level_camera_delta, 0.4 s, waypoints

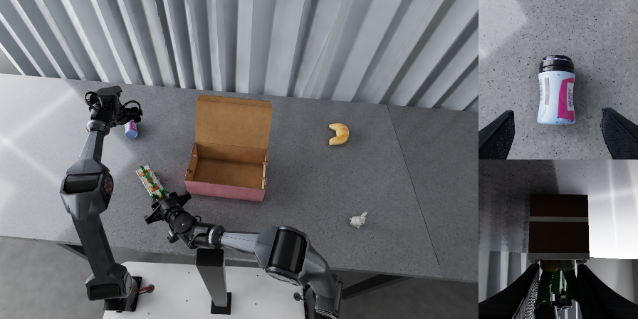R -226 766 364, -53 52 67, -80 -3 -60, 30. L -398 731 658, -17 85 50, 95 0 32, 71. Camera 834, 2 83 56, 100 -3 0

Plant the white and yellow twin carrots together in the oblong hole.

R501500500500500500515 L500500500500500500501
